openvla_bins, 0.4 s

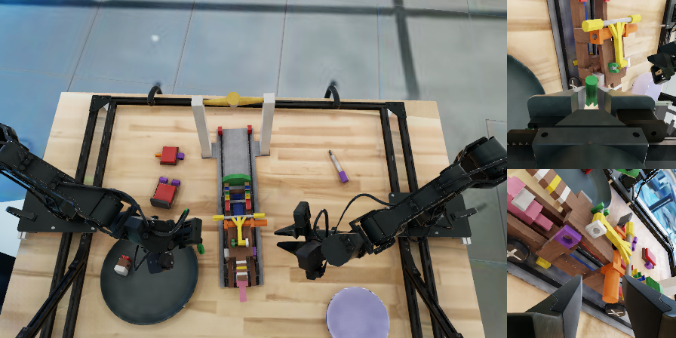R 66 168 912, -87 2 49, -21 -92 -33, 28. L -136 168 892, 67 30 68, 74 -25 -62, 12. Camera 1037, 2 -40 -92

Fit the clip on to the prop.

128 128 128 128 128 128 92 142 126 123 152 146 150 0
